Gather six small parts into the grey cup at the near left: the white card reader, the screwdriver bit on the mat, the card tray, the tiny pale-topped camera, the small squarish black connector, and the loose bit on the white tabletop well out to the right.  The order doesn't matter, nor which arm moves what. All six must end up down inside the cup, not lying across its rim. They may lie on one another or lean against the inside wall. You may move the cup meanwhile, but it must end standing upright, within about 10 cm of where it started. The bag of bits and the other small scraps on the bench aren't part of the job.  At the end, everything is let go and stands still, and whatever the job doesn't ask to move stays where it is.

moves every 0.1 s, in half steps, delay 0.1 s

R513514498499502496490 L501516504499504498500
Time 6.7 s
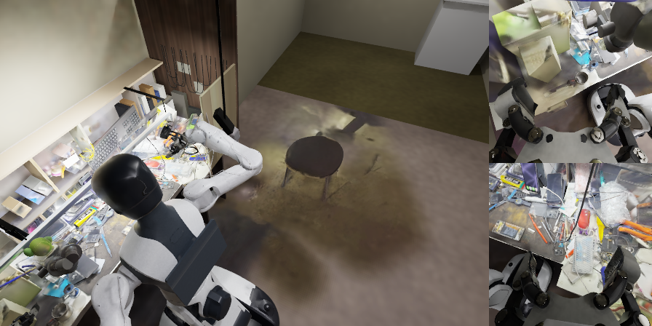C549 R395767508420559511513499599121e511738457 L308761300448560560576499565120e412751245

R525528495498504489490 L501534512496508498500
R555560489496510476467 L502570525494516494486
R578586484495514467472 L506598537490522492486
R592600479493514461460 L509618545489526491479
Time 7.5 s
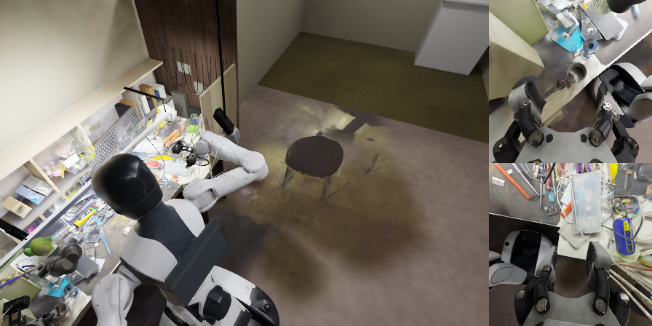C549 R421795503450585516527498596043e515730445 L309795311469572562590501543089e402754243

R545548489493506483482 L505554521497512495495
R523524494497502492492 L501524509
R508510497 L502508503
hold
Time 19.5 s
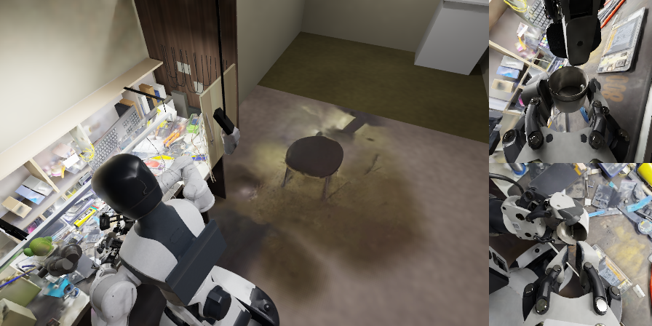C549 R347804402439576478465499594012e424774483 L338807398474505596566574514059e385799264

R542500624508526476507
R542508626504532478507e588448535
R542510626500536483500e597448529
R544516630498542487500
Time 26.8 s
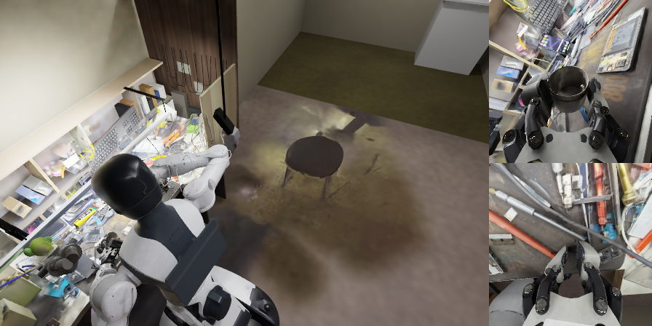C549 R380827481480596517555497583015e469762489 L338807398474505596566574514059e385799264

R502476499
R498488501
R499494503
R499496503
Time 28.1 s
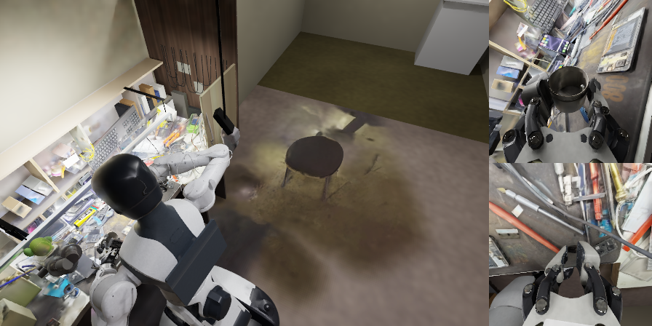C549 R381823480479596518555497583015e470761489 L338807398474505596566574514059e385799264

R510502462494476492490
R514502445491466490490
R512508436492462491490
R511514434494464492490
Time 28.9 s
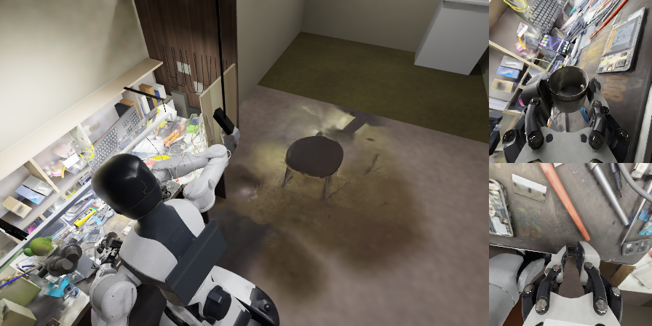C549 R383827466483598506525499597014e467762490 L338807398474505596566574514059e385799264

R480500523502490503490
R478500525501488504490
R480502521499488503490
R482502517499490503490
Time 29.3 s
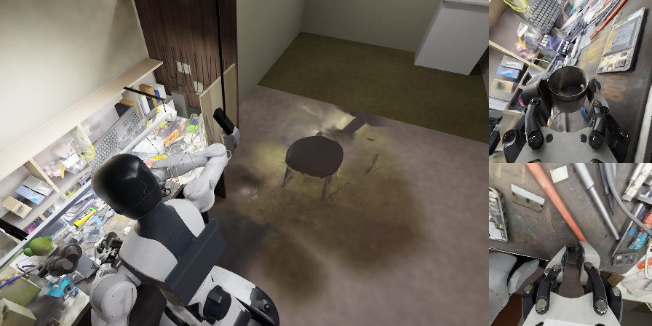C549 R380828470481598505517498598014e467761490 L338807398474505596566574514059e385799264

R488488496499490506490
R495476475499492510490
R493468468502490513490
R490466471502490513490
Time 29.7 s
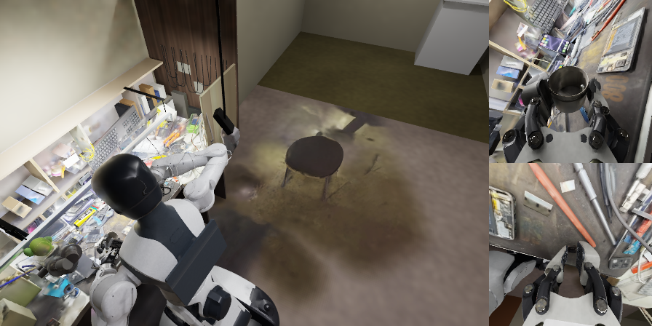C549 R377825468476597504511498599014e467760490 L338807398474505596566574514059e385799264

R492478481500494507490
R497492492
hold
hold
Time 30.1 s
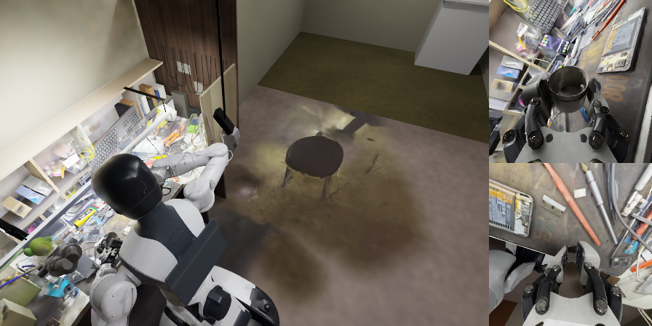C549 R376821465471596504508498600014e468759490 L338807398474505596566574514059e386799264

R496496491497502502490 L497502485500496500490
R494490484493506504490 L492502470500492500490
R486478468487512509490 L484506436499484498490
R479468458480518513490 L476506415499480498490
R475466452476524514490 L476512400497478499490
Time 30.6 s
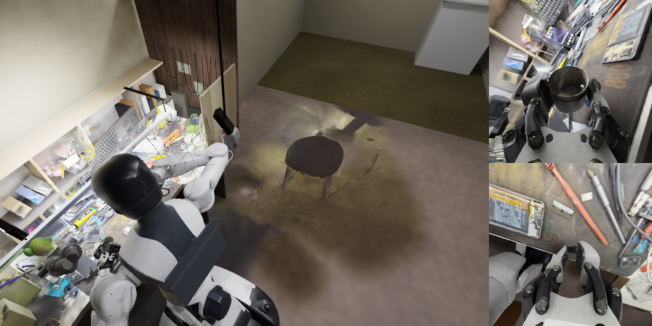C549 R374818460467594499514506599014e468759490 L335808389466505594565573520059e389793259

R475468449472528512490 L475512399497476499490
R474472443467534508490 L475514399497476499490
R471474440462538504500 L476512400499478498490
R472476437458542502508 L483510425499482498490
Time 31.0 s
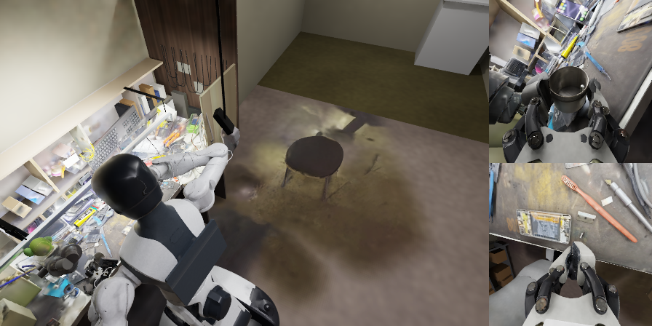C549 R369811449458590487536529589000e467760490 L329809369451505587561574530059e398780250

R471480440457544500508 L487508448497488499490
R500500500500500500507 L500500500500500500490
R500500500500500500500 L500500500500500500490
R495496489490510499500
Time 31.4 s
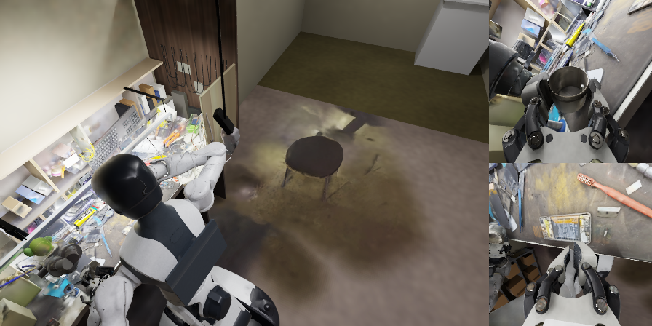C549 R366809442455587479548543576005e465759490 L328810362446506584559574533059e403775248

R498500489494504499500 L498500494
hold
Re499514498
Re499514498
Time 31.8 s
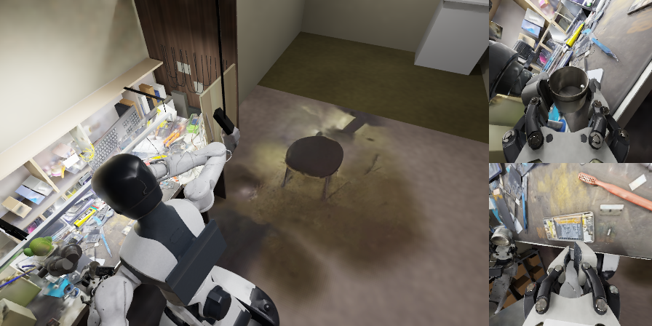C549 R365808441455586478551545573005e465759490 L328810362446506584559574533059e403774248

R499504496
hold
hold
hold
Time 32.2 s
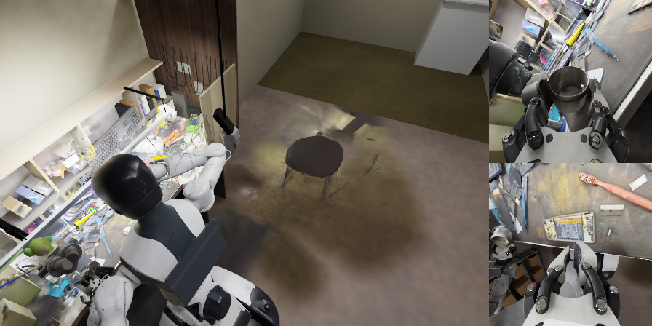C549 R365809441455586478550545573005e465760490 L328810362446506584559574533059e403774248

hold
hold
hold
hold
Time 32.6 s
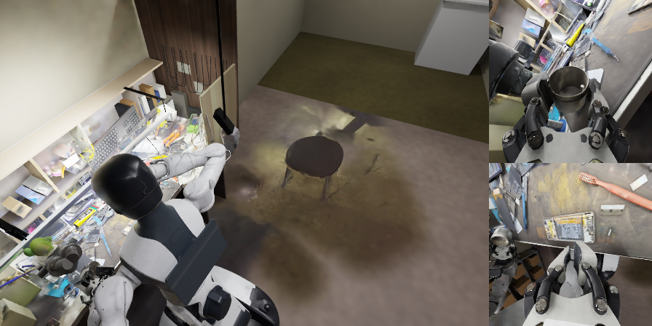C549 R365809441455586478550546573005e465760490 L328810362446506584559574533059e403774248

R507510514506496494513
R515520529513494487513
R524540556525490473508
R530554576536486464500
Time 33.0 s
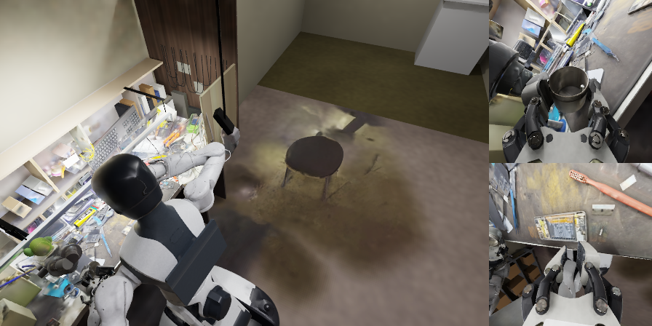C549 R368812445462591482551537578017e463758491 L328810362446506584559574533059e403774248

R514550556530492473500
R498544523520498484500
R498524508512498492500
R501504509506500498500
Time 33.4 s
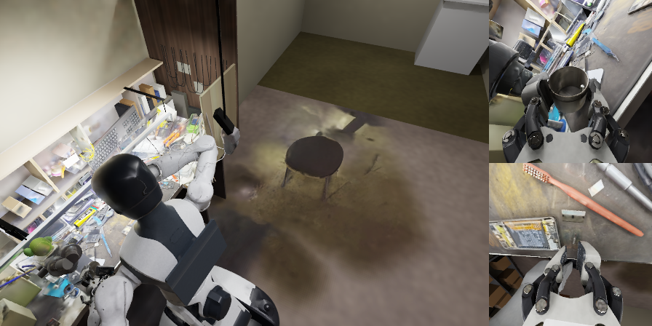C549 R371822453479598497551514585017e454747492 L328810362446506584559574533059e403774248

R498498504
hold
hold
hold
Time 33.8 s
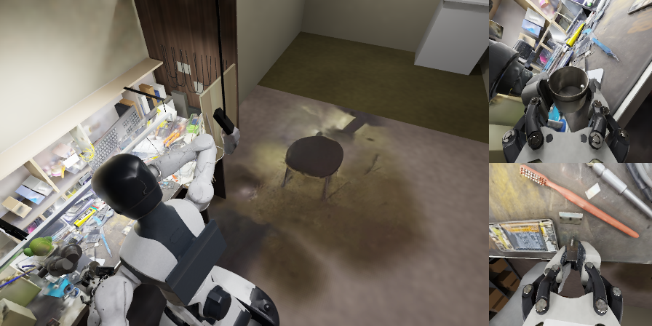C549 R370822454479598498551512585017e452745492 L328810362446506584559574533059e403774248

R497514499
R496528501
R496532498
R498528497
R498516497499498498492
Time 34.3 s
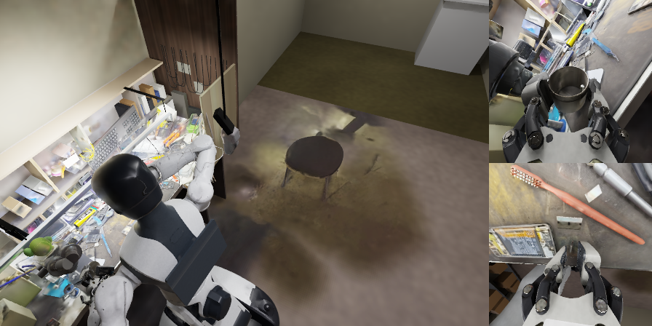C549 R369827454479598499551512585017e451747492 L328810362446506584559574533059e403774248

R499506498499498498492e494490499
R500502500500500500494e497488499
hold
hold
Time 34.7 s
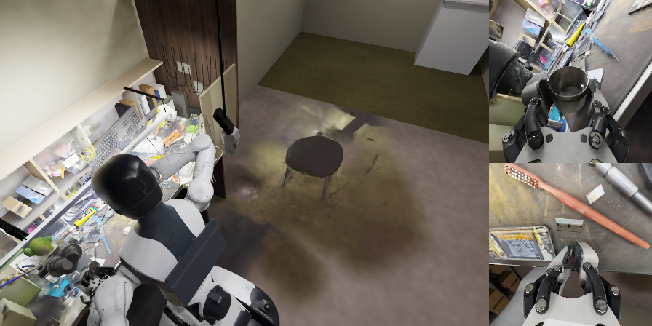C549 R369828454479598498551513585009e450746492 L328810362446506584559574533059e403774248

hold
hold
R500500500500500500491
R500502500500500500491
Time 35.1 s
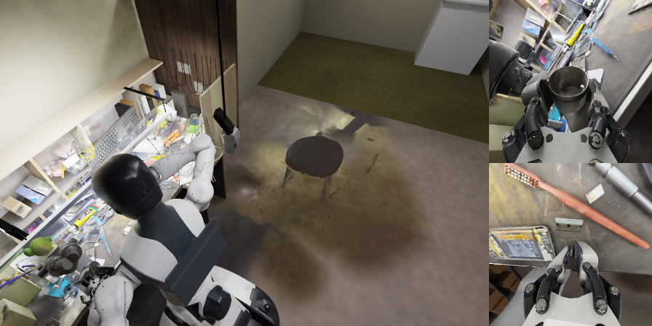C549 R369828454479598498551513585006e450746492 L328810362446506584559574533059e403774248

hold
hold
R499486496498496501500
R498472494498494504499
R496464493495488511499
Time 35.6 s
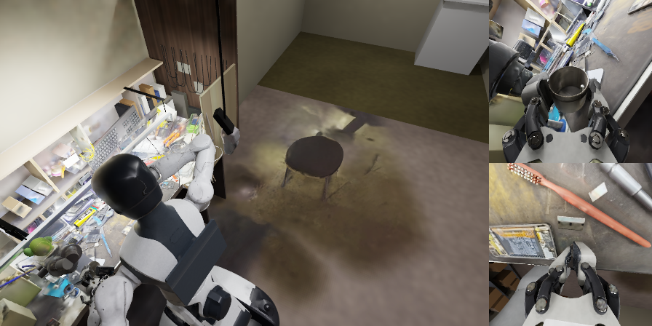C549 R369827453479598497549513586002e451745492 L328810362446506584559574533059e403774248

R495462489492482513499e532480498
R498478497496490508499e519482497
R499490503
hold
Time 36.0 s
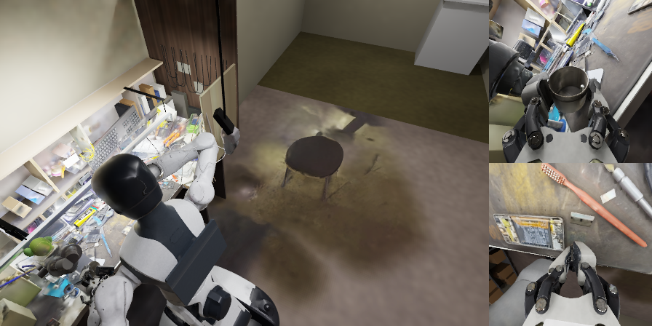C549 R368821451473596491541519589002e454742491 L328810362446506584559574533059e403774248

hold
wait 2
R499496498
R497490492499504503499
R490480482497506507499
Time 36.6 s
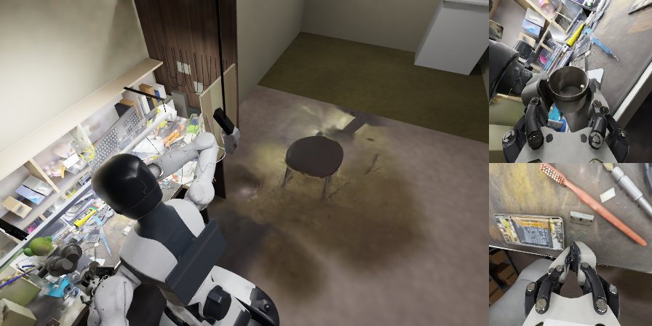C549 R369821451473596492542519589002e455742491 L328810362446506584559574533059e403774248

R488472475495506511499
R486468468493510512499
R485468464491512511499e504496499
R482470459486518512499e500498500
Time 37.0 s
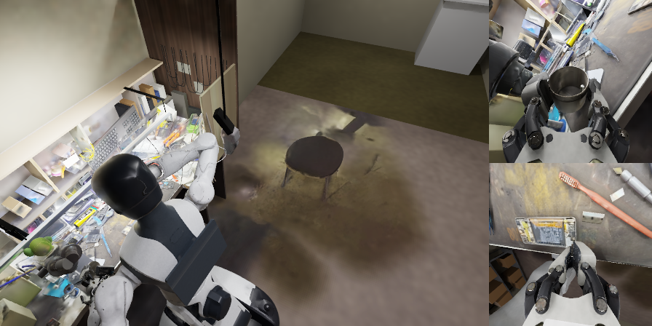C549 R366815446466593490546526585002e455743491 L328810362446506584559574533059e403774248

R482472459486524512499
R480474453481528511499
R480478448478530510499
R480480448476532507499
